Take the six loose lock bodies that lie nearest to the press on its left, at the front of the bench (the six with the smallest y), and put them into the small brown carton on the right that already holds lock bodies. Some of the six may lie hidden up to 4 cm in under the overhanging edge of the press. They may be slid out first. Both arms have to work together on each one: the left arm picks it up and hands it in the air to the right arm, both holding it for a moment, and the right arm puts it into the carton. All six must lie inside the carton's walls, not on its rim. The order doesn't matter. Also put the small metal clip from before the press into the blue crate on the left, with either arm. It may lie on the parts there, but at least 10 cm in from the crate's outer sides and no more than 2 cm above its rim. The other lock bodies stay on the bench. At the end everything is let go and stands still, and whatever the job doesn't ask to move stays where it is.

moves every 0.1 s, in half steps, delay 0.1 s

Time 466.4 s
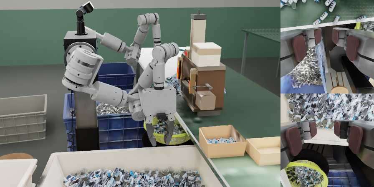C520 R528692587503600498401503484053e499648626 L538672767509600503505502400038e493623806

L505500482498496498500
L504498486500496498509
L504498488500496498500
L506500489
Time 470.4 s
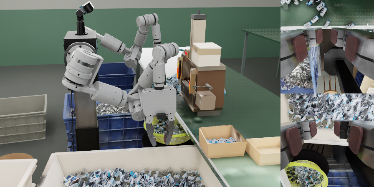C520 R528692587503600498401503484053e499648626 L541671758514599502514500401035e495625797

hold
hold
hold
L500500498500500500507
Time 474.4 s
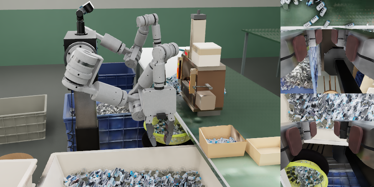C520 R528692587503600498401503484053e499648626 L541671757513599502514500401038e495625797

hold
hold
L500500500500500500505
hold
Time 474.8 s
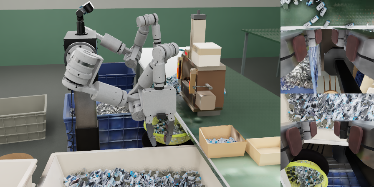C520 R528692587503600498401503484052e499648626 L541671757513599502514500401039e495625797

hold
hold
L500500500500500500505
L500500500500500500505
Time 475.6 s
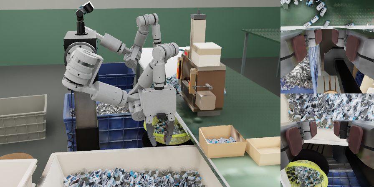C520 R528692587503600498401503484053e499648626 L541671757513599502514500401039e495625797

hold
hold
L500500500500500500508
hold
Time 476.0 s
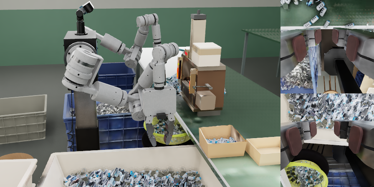C520 R528692587503600498401503484053e499648626 L541671757513599502514500401040e495625797

hold
hold
L500500500500500500507
hold
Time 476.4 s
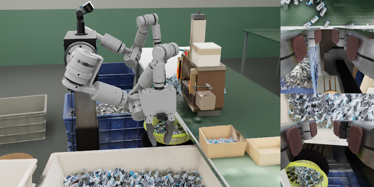C520 R528692587503600498401503484052e499648626 L541671757513599502514500401040e495625797

hold
hold
L500502500500500500506
hold
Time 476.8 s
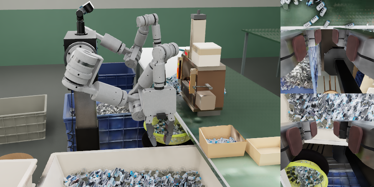C520 R528692587503600498401503484052e499648626 L542671757514599502514500401039e495625797

hold
L500500502500500500507
hold
hold
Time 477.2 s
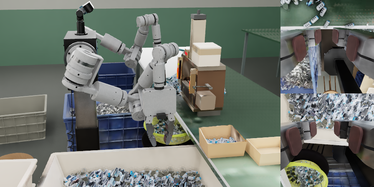C520 R528692587503600498401503484053e499648626 L542671757514599502514500401038e495625797

hold
L500500500500500500506
hold
hold
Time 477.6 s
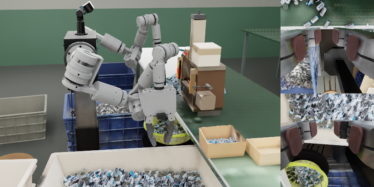C520 R528692587503600498401503484052e499648626 L542671757514599502514500401038e495625797

hold
L500500500500500500507
hold
hold
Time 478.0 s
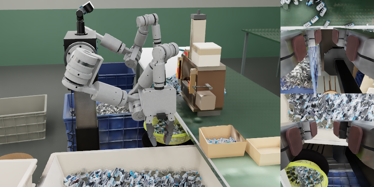C520 R528692587503600498401503484052e499648626 L542671757514599502514500401037e495625797

hold
L500500500500500500509
hold
hold
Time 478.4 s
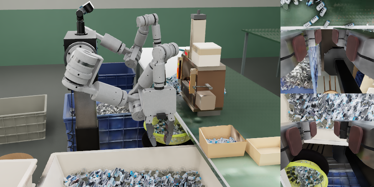C520 R528692587503600498401503484053e499648626 L542671757514599502514500401036e495625797

L500500500500500500505
L500500500500500500505
hold
hold
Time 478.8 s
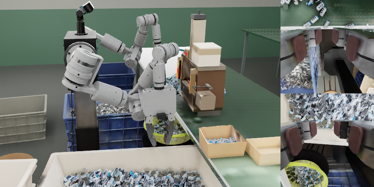C520 R528692587503600498401503484052e499648626 L542671757514599502514500401034e495625797

L500500500500500500506
hold
hold
hold
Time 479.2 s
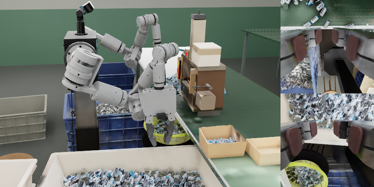C520 R528692587503600498401503484052e499648626 L542671757514599502514500401035e495625797

L500500500500500500506
hold
hold
hold
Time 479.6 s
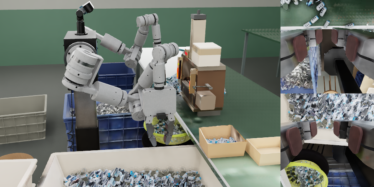C520 R528692587503600498401503484053e499648626 L542671757514599502514500401033e495625797

L500500500500500500508
hold
hold
L502498500500500500505
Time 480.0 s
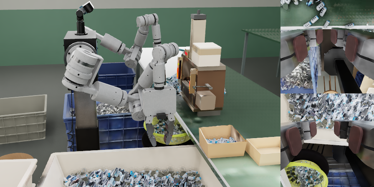C520 R528692587503600498401503484053e499648626 L542671757514599502514500401033e495625797

L500500500500500500505
hold
L502500500500498500500e500502500
L503502505500490500509e500502500
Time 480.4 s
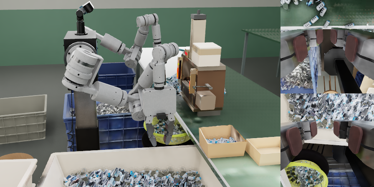C520 R528692587503600498401503484051e499648626 L542671758514599502514500401035e495625797

L503508508500480500500e498504500
L504512513500470502500e498506498
L506514517500462502500e499506496
L505516519500456500505e499506496
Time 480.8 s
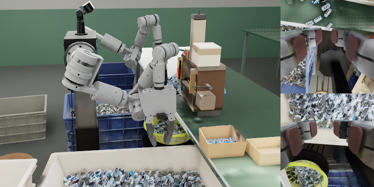C520 R528692587503600498401503484053e499648626 L543673760513599504532500405038e495625797

L505520523502450500500e499506494
L504520525502444500500e499506492
L506520527502442500500e499506492
L504522529504440501506e499506492
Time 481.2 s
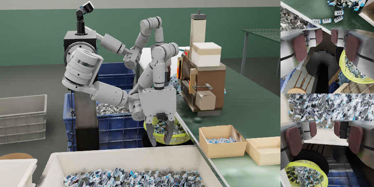C520 R528692587503600498401503484053e499648626 L544677765510599510567500425038e494627795

L502522529504438499500e499506492
L502524529507438497500e497508492
L502522531507440495507e499508492
L500520530507442495500e497508492
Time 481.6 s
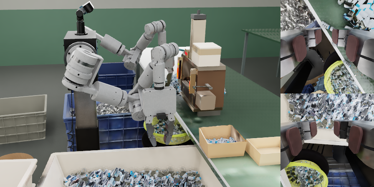C520 R528692587503600498401503484052e499648626 L545681772506598517594501465040e494628794

L498518528507446495500e499506492
L496516526507450495500e499506494
L497514524507456495507e499506494
L497512520505464495500e499506496
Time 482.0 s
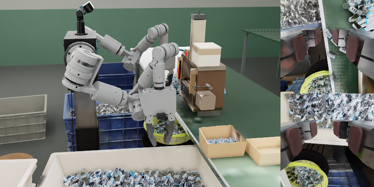C520 R528692587503600498401503484052e499648626 L545685778502597523600497505040e494629792

L498510516505470495500e499506496
L498508512505478497500e501502496
L499504506502488498509e500500498
Le500500498
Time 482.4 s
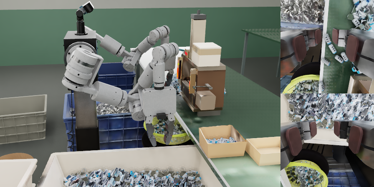C520 R528692587503600498401503484053e499648626 L544687781500596526597494524040e493630792

hold
hold
L500500500500498500507
hold
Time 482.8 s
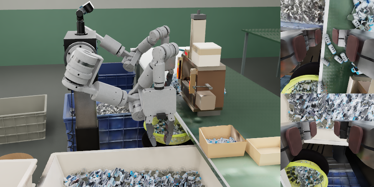C520 R528692587503600498401503484052e499648626 L544687781500596527596493525040e493630791

hold
hold
hold
hold
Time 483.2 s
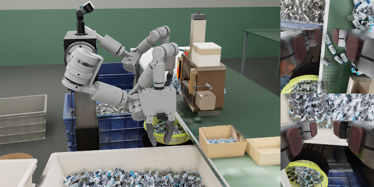C520 R528692587503600498401503484052e499648626 L544687781499596527596493526040e493630791

hold
hold
L500500500500500500506
hold
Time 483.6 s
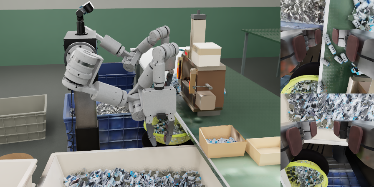C520 R528692587503600498401503484053e499648626 L544687781499596527596493526040e494630791

hold
L500500500500500500506
hold
hold
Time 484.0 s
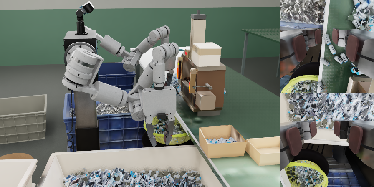C520 R528692587503600498401503484053e499648626 L544687781499596527596493526038e494630791

hold
L500500500500500500507
hold
hold
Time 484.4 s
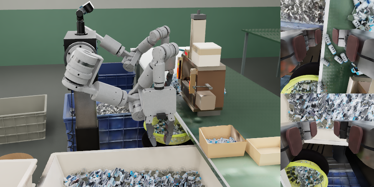C520 R528692587503600498401503484052e499648626 L544687781499596527596493526040e494630791

hold
L500500500500500500505
L500500500500500500505
hold
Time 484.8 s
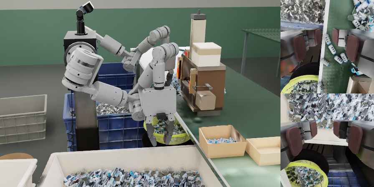C520 R528692587503600498401503484052e499648626 L544687781499596527596493526040e494630791

hold
hold
L500500500500500500506
hold
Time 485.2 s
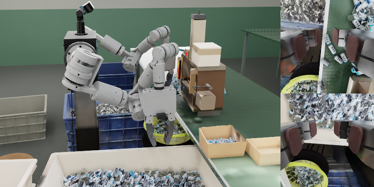C520 R528692587503600498401503484053e499648626 L544687781499596527596493526040e494630791

hold
L500500500500500500505
L500500500500500500506
hold
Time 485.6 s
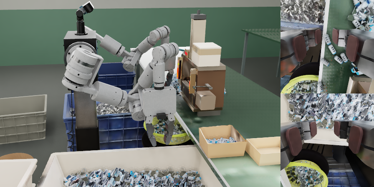C520 R528692587503600498401503484052e499648626 L544687781499596527596493526038e494630791

hold
L500500500500500500507
hold
hold
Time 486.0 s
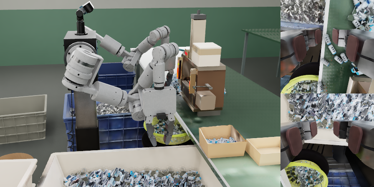C520 R528692587503600498401503484052e499648626 L544687781499596527596493526037e494630791

hold
L500500500500500500507
hold
hold
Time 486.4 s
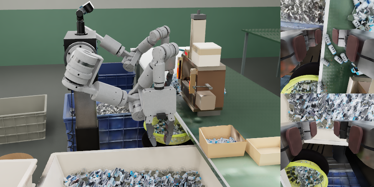C520 R528692587503600498401503484053e499648626 L544687781499596527596493526038e494630791

hold
L500500500500500500508
hold
hold
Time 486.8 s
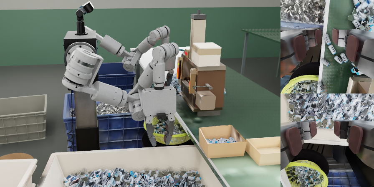C520 R528692587503600498401503484053e499648626 L544687781499596527596493526036e494630791

hold
L500500500500500500506
L504512503500500500507
L506524503500500500508
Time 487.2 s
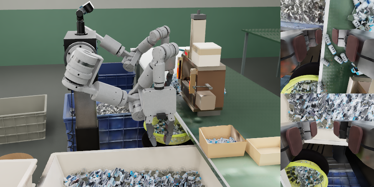C520 R528692587503600498401503484052e499648626 L544687781499596527596493526042e493630791

L504524503
L502520502
L500516500500500500506e494518489
L500512500e494516485
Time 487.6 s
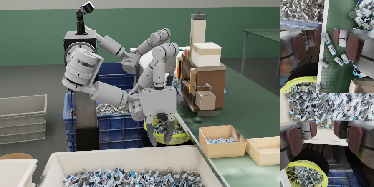C520 R528692587503600498401503484053e499648626 L545692781500596527596493527046e493633792

L499510496500502502491
L500504500500502500491
L500502500500500500496
hold
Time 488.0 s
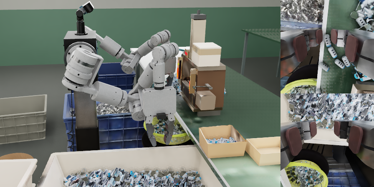C520 R528692587503600498401503484053e499648626 L545693781499596527596494526030e492635790

L500502500500500500496
L500502500500500500488
L500502500
L500504500
